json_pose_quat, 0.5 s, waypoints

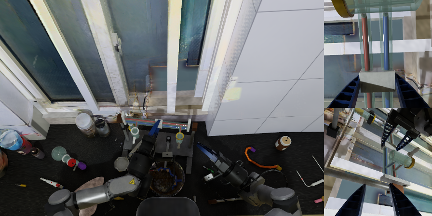R 421 -180 208, 59 77 23, -51 14 85, 39. L 493 6 276, 92 -39 1, 1 0 -100, 52. Camera 45 -24 1316, 45 1 -89, -1 -100 -2
{"right": {"position": [0.421, -0.180, 0.208], "rotation": [0.431, 0.044, 0.618, 0.656], "gripper": 0.039}, "left": {"position": [0.493, 0.006, 0.276], "rotation": [0.394, -0.388, 0.587, -0.591], "gripper": 0.052}}

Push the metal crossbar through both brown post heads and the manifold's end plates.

{"left": {"position": [0.491, 0.003, 0.265], "rotation": [0.391, -0.389, 0.588, -0.591], "gripper": 0.012}}
